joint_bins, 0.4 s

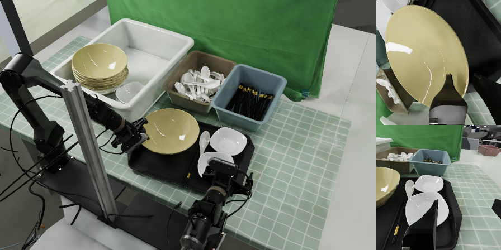R joints 5 1 2 -10 21 8, 177 -295 126, 94 3 -34, 6 -99 8, 100. L joints -68 79 -37 36 31 30, 170 52 77, 42 -28 -86, -70 50 -51, 43. Camera -449 -484 1009, 60 34 -73, 49 -87 0

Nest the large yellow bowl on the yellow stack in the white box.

128 128 128 128 128 128 255 126 128 128 132 129 123 6
